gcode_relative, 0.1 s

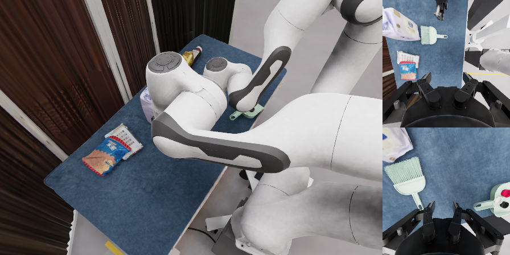R 357 -17 80, 1 0 -100, -32 -95 0, 48. L 329 255 299, 1 -1 -100, -100 -3 -1, 85. Camera 75 522 936, 32 -45 -83, -81 -58 0

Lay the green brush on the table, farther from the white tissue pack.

T1 G91 G1 X3.2 Y14.0 Z-0.6 A-0.1 B0.2 C2.4 S48.2
